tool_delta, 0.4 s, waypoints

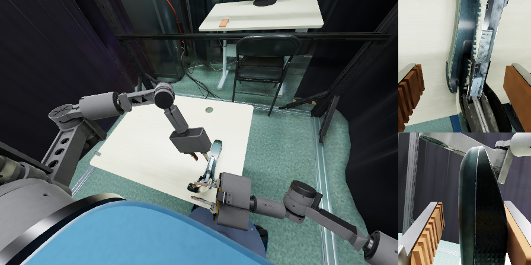R -69 418 74, -94 -28 19, 23 -15 96, 32. L -69 533 223, 26 92 -28, 93 -32 -19, 45. Base. Head 27 60. Camera 625, -12 83 55, 99 15 0

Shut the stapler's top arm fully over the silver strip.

R500500500500500500499 L539462434454512484499 B500500500 E500499
